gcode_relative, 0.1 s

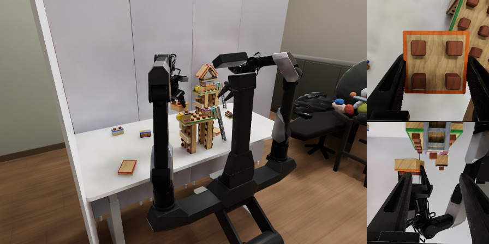R 220 -117 255, 4 81 -59, -100 4 -1, 50. L 289 100 236, 13 -47 -87, -96 -26 0, 63. Camera -638 602 613, 79 -45 -41, -49 -87 0

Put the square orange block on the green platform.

T1 G91 G1 X0.0 Y0.0 Z0.0 A0.0 B0.0 C0.0 S52.0
T2 G91 G1 X-8.4 Y-11.2 Z1.3 A0.0 B0.1 C-3.4 S22.9
